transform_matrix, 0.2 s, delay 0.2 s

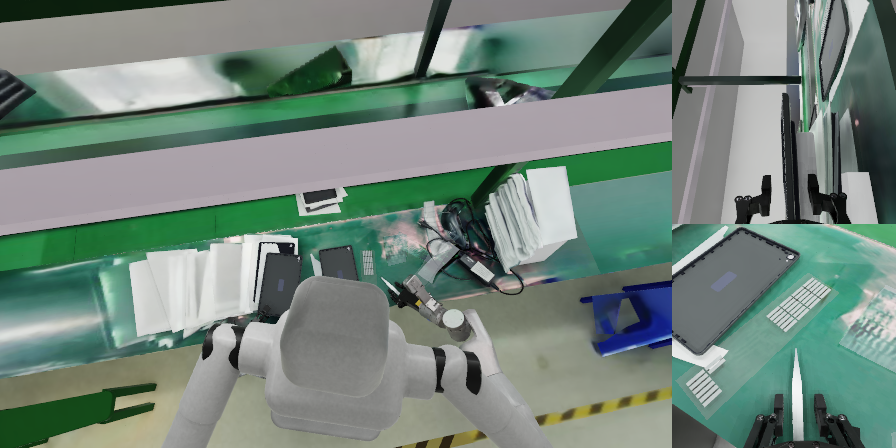R 245 -186 15, 48 61 -64, 79 -62 0, 29. L 118 227 81, 88 -48 5, 4 -3 -100, 36. Camera -4 13 1210, 36 2 -93, 10 -99 2
right matrix: 0.389 0.788 0.477 0.245 0.504 -0.615 0.606 -0.186 0.771 0.005 -0.637 0.015; gripper: 0.029
left matrix: -0.482 0.039 0.875 0.118 -0.876 -0.035 -0.481 0.227 0.011 -0.999 0.051 0.081; gripper: 0.036

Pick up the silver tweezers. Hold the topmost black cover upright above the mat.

right matrix: 0.389 0.789 0.476 0.246 0.504 -0.615 0.607 -0.185 0.771 0.004 -0.637 0.014; gripper: 0.030
left matrix: -0.483 0.039 0.875 0.118 -0.875 -0.035 -0.482 0.227 0.012 -0.999 0.051 0.081
